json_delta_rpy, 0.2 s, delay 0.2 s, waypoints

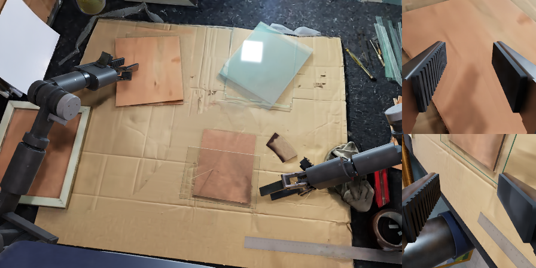R 346 -175 78, -24 80 -55, 15 -53 -83, 52. L 684 260 62, 73 -32 -61, -34 -94 9, 42. Camera 49 -49 975, 43 6 -90, 14 -99 0

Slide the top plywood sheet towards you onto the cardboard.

{"right": {"position": {"x": -0.6, "y": -0.1, "z": -0.7}, "rotation": {"roll": 0.0, "pitch": 0.1, "yaw": 0.0}, "grip": 0.73}, "left": {"position": {"x": 5.7, "y": -0.3, "z": -4.1}, "rotation": {"roll": 1.5, "pitch": -1.3, "yaw": 0.0}, "grip": 0.59}}
